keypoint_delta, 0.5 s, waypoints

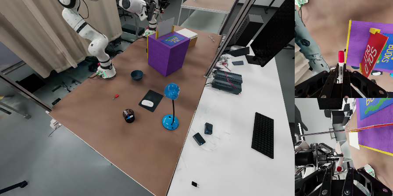R 71 321 1220, 64 31 70, -33 94 -12, 37. L 123 338 1272, -32 94 -12, 69 15 -71, 15. Camera 861, -1 81 59, 100 1 0

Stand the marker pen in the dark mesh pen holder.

R503497499489534496514465504 L500500500491498510511503488
